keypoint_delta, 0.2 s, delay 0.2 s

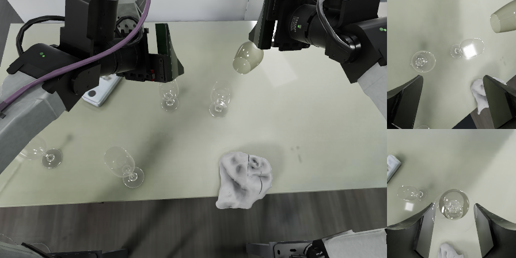R 156 442 388, -34 58 74, 94 24 25, 55. L -58 488 338, 56 59 59, 83 -42 -36, 86. Camera 718, 2 93 37, 100 -2 0

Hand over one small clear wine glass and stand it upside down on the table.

R513602503574537508499501489 L519558517450590476434499508
